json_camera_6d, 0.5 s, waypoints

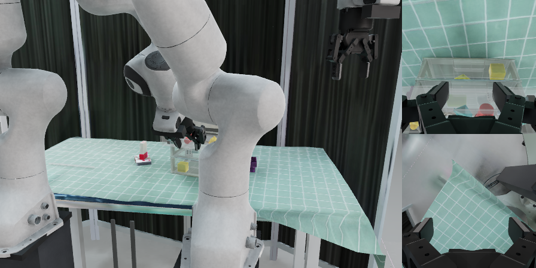R 363 -141 876, 0 97 25, -89 12 -43, 85. L -41 34 1115, 19 65 74, -94 -11 33, 53. Camera 468, 0 -96 -26
{"right": {"position": [0.363, -0.141, 0.876], "rotation": [0.448, 0.223, -0.866, -0.894, 0.117, -0.432], "gripper": 0.085}, "left": {"position": [-0.041, 0.034, 1.115], "rotation": [-0.299, 0.751, -0.588, -0.936, -0.111, 0.334], "gripper": 0.053}}

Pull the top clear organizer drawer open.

{"right": {"position": [0.362, -0.140, 0.876], "rotation": [0.448, 0.224, -0.866, -0.894, 0.117, -0.432], "gripper": 0.085}, "left": {"position": [-0.057, 0.041, 1.085], "rotation": [-0.293, 0.755, -0.587, -0.936, -0.101, 0.337], "gripper": 0.057}}
